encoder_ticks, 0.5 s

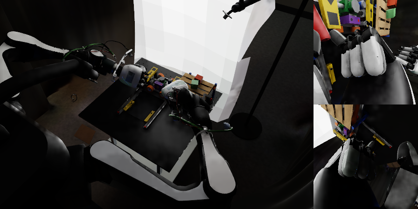R joints -9 -38 48 46 -24 -129, 386 -170 133, -25 23 -94, -67 -74 0, 51, tips 35 108 72, 37 34 78, 23 74 6, 39 72 -7, 54 70 -19. L joints 27 -65 72 85 -33 50, 512 89 80, 31 3 -95, 1 -100 -3, 15, tips 36 -94 72, 35 -52 75, 19 -74 13, 34 -73 -1, 49 -73 -14. Camera -164 -429 899, 55 34 -77, 53 -85 0
1949,1619,2589,2572,1776,578,51,35,108,72,37,34,78,23,74,6,39,72,-7,54,70,-19,2352,1313,2868,3019,1670,2617,15,36,-94,72,35,-52,75,19,-74,13,34,-73,-1,49,-73,-14

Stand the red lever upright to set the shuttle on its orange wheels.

1949,1619,2589,2572,1776,578,56,35,108,72,37,34,78,23,74,6,39,72,-7,54,70,-19,2352,1315,2864,3004,1669,2639,10,36,-95,72,36,-51,75,19,-74,13,34,-73,-1,48,-73,-14
